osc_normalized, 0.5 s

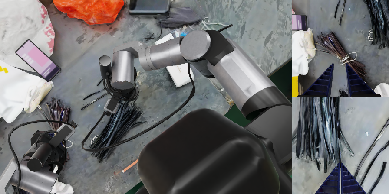R 364 -28 17, -11 22 -97, 89 45 0, 5. L 358 236 135, 33 -23 -91, -94 -17 -30, 29. Camera 145 20 1173, 14 -10 -99, -60 -80 0

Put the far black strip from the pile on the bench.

[0.003, 0.000, 0.194, 0.001, 0.000, 0.000, 1.00, 0.000, 0.000, 0.000, 0.000, 0.000, 0.000, 0.43]
